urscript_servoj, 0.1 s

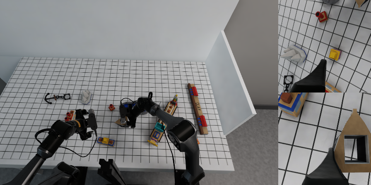R joints 37 113 -81 32 51 -82, 292 43 65, -11 49 -87, 98 20 -1, 61. L joints -24 54 -47 6 56 51, 223 218 188, 49 -17 -86, -86 -28 -43, 87. Camera -101 -35 988, 54 0 -84, 3 -100 2
servoj([0.6398, 1.9755, -1.4220, 0.5522, 0.8882, -1.4337]) # right
rq_move(99) # right
servoj([-0.4194, 0.9374, -0.8122, 0.1014, 0.9791, 0.8870]) # left
rq_move(34) # left

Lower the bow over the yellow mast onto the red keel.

servoj([0.5945, 1.9358, -1.5273, 0.4474, 0.9533, -1.1875]) # right
rq_move(129) # right
rq_move(35) # left
